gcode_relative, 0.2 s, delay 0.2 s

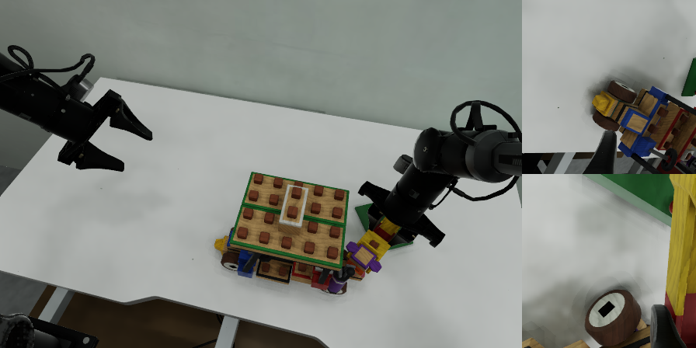R 307 -187 101, -14 9 -99, -53 -85 0, 32. L 312 262 225, 19 -61 -77, 47 -63 62, 73. Camera 21 -22 643, 56 12 -82, 21 -98 0

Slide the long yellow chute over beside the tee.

T1 G91 G1 X0.0 Y0.0 Z0.0 A0.0 B0.0 C0.0 S24.9
T2 G91 G1 X0.0 Y0.0 Z0.0 A0.0 B0.0 C0.0 S73.3
